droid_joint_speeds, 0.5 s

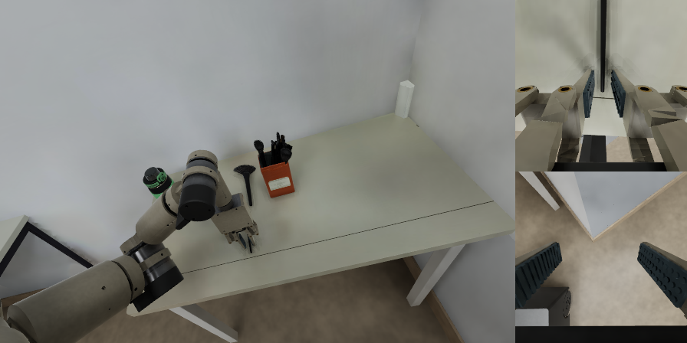R joints 117 -88 68 83 -11 -59 -154, 449 -434 -203, 41 -2 -91, -1 -100 2, 76. L joints 11 85 -47 -93 -44 124 -97, 492 339 25, 0 0 -100, 65 -76 0, 19. Base. Head 32 50. Camera 297 22 624, 51 49 -70, 47 -84 -25

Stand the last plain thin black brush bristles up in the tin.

[0.00, 0.00, 0.00, 0.00, 0.00, 0.00, 0.00, 0.00, -0.33, -0.25, 0.07, 0.61, -0.18, -0.37, 0.47, 0.73, 0.000, 0.000, 0.000, 0.00, 0.00]
